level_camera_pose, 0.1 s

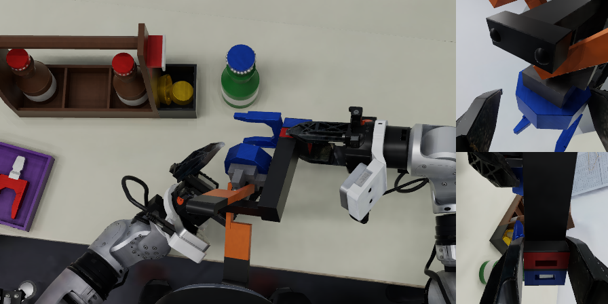R 84 749 208, -94 30 15, -21 -88 42, 30. L 14 752 178, 64 -66 39, 76 48 -43, 67. Camera 967, 0 97 25, 100 0 0
R521687302406530515479412542030 L503688295564434539576548457067

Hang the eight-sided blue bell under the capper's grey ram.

R521687302406530515479412542000 L504689294566436539575550457067
